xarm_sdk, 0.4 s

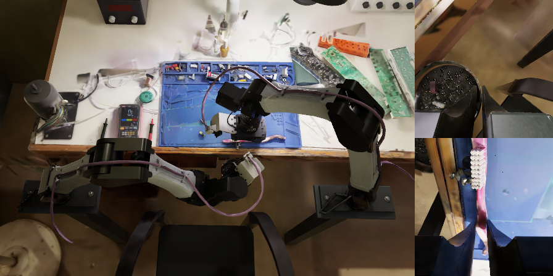R 179 -145 18, -6 2 -100, 100 4 -6, 14. L 72 -112 -51, 54 -65 -54, -79 -61 -4, 6. Camera -251 6 1006, 40 0 -92, 2 -100 1
right.set_servo_cartesian([179.3, -144.8, 17.7, -176.7, -1.2, 92.0])
right.set_gripper_position(132)
left.set_servo_cartesian([72.2, -111.9, -50.7, -175.5, -57.5, -55.9])
left.set_gripper_position(61)

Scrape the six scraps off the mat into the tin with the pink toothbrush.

right.set_servo_cartesian([154.4, -146.4, 15.8, -175.2, 0.2, 92.0])
right.set_gripper_position(0)
left.set_servo_cartesian([75.9, -106.2, -36.5, -175.1, -58.7, -55.2])
left.set_gripper_position(0)
